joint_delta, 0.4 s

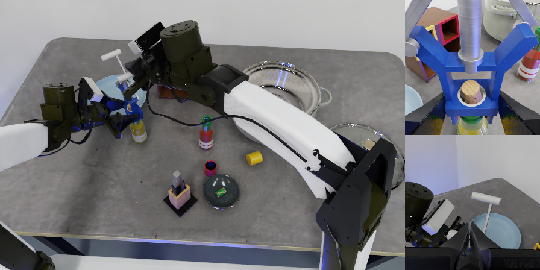R joints 46 108 104 -15 -11 -4, 382 138 318, 48 81 -35, 86 -51 0, 0. L joints -1 94 49 12 44 26, 415 175 138, 58 -71 -40, -78 -63 -1, 46. Camera -78 -30 726, 58 2 -81, 5 -100 1

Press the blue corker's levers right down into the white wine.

R507519474545508502500 L500500500500500500454
